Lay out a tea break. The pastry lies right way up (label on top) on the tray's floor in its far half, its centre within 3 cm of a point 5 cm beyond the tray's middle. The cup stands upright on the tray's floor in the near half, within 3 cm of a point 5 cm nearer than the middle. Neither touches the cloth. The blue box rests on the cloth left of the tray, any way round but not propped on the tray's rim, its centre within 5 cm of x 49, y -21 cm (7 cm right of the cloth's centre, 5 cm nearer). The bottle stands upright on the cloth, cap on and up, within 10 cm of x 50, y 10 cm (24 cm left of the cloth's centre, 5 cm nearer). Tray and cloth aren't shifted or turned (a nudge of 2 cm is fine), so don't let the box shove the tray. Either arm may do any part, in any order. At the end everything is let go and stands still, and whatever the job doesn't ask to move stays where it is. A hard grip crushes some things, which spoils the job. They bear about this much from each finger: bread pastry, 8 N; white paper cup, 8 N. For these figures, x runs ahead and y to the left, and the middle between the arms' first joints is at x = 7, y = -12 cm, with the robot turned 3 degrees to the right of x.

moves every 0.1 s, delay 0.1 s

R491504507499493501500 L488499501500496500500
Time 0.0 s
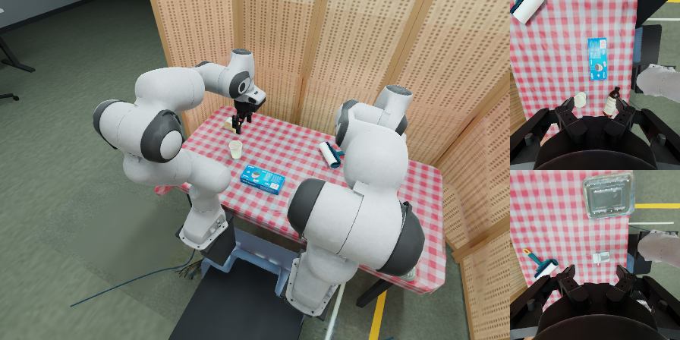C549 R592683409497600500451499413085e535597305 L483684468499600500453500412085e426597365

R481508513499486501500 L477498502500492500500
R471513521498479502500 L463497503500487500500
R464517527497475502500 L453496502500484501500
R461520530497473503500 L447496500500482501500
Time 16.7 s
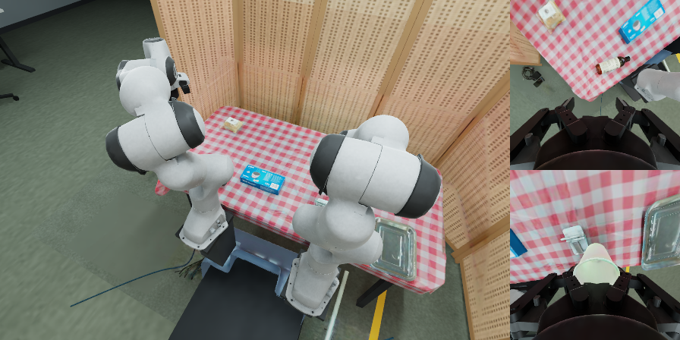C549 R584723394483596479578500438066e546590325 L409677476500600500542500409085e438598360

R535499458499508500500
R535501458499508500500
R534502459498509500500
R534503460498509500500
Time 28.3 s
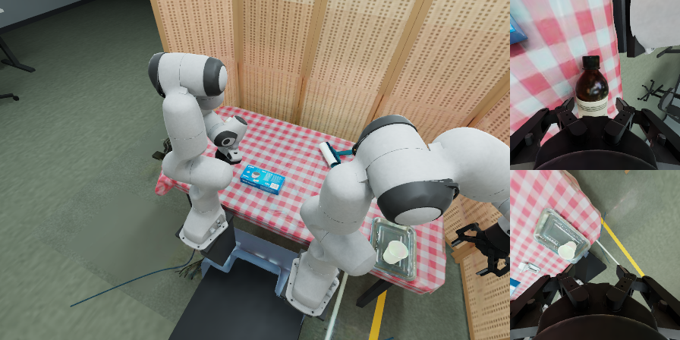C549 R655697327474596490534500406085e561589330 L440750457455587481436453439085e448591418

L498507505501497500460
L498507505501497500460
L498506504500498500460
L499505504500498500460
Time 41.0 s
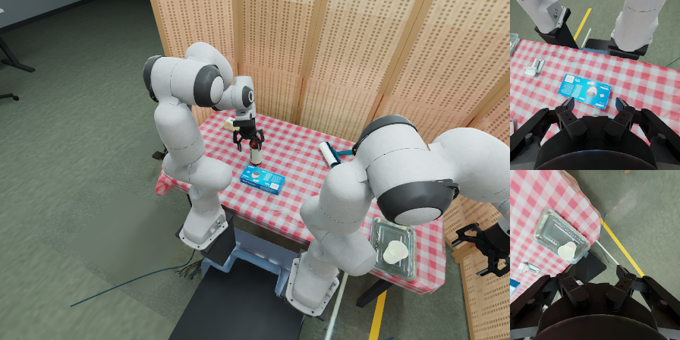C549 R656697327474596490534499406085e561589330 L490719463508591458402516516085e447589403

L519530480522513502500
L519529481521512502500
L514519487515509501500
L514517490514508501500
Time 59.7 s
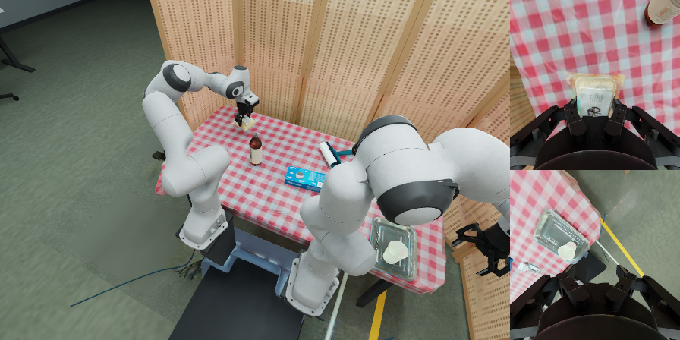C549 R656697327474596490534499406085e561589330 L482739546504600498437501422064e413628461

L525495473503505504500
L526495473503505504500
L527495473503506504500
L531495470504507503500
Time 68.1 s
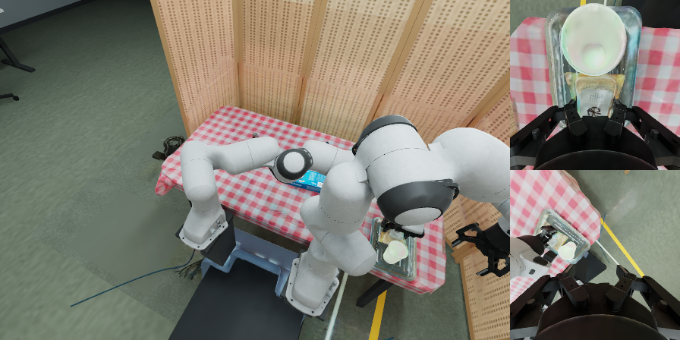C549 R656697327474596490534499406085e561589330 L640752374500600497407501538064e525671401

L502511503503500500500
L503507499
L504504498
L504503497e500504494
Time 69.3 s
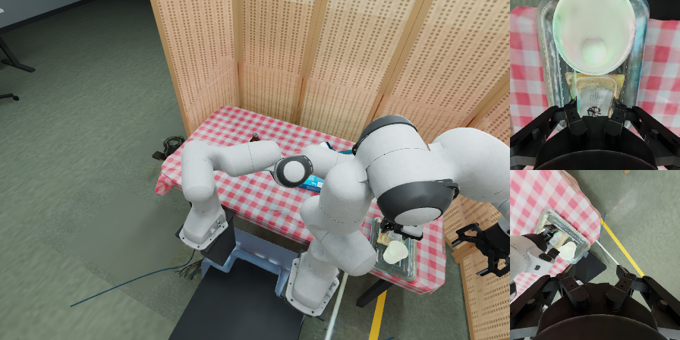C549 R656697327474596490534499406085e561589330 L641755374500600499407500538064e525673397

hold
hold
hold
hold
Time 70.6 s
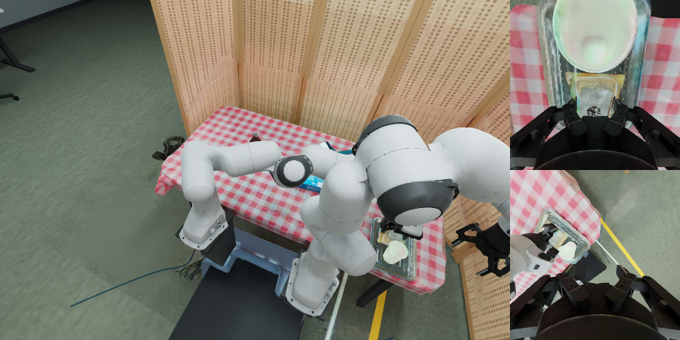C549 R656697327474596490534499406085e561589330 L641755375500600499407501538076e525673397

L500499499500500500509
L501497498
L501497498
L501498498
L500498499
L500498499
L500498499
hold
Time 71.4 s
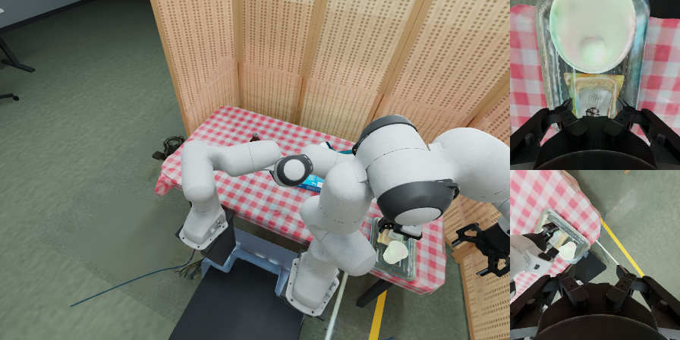C549 R656697327474596490534499406085e561589330 L640755374500600499407500538085e525673398

L501490501
L501482501
L500472502
L498465502
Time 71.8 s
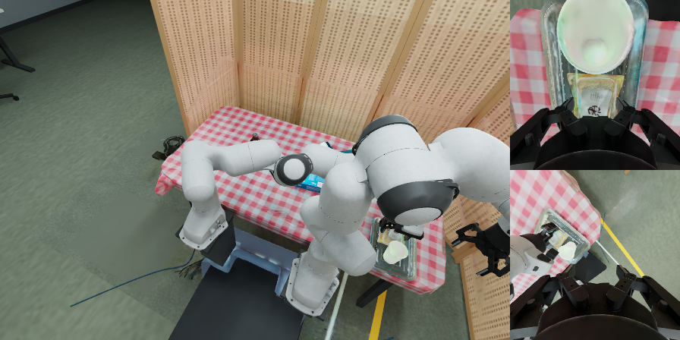C549 R656697327474596490534499406085e561589330 L642751374502600499407502538085e525671398

L496461502
L495460502
L494462501
L494464500
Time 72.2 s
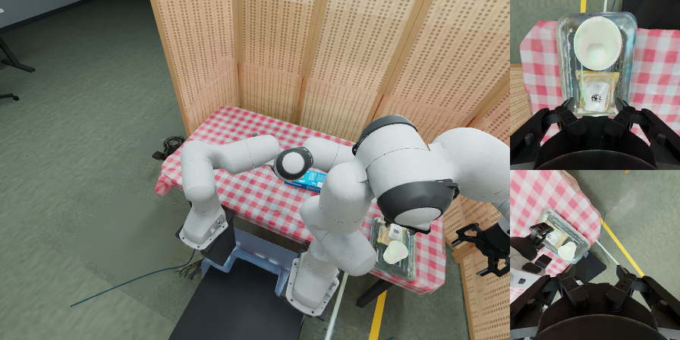C549 R656697327474596490534499406085e561589330 L642739375503600501408502538085e524665399

L494476499
L494487499
L494497498498500503500
L493502497497500503500
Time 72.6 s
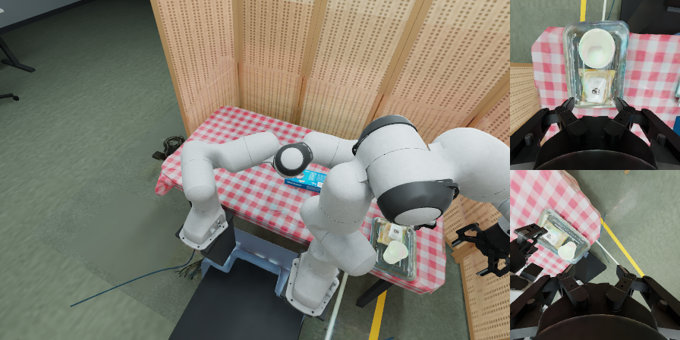C549 R656697327474596490534499406085e561589330 L642732375503600502408502538085e524662399

L494503497497500502500e500498504
L496502498
L498501500
hold
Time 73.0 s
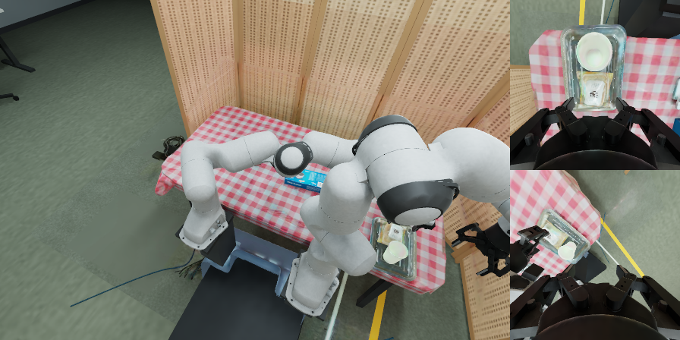C549 R656697327474596490534499406085e561589330 L640734374500600499407500538085e524661400

L501498500
L502498499
L502499499e500500497
L502500500
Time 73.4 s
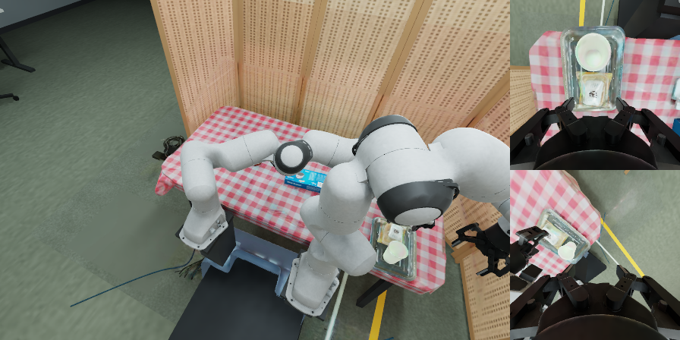C549 R656697327474596490534499406085e561589330 L640733374500600499408501538085e524661401

L502501501
L501501502
hold
hold
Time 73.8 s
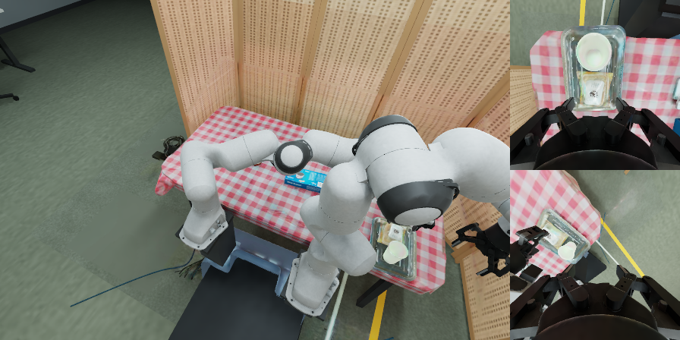C549 R656697327474596490534499406085e561589330 L641733375501600499408501538085e524661401

hold
hold
hold
hold
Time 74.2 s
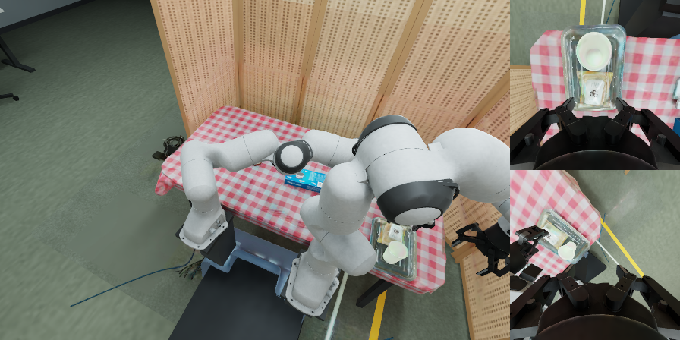C549 R656697327474596490534499406085e561589330 L641733375501600499408501538085e524661401

hold
hold
hold
hold
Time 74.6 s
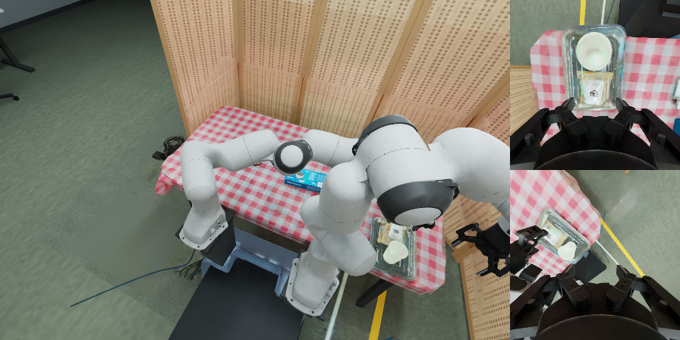C549 R656697327474596490534499406085e561589330 L641733375501600499408501538085e524661401

hold
hold
hold
hold
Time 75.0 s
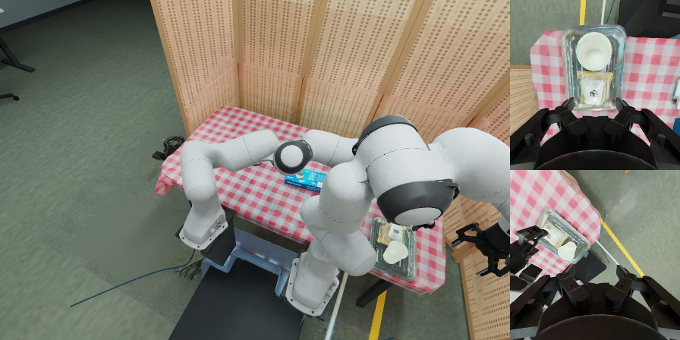C549 R656697327474596490534499406085e561589330 L641733375501600499408501538085e524661401

done
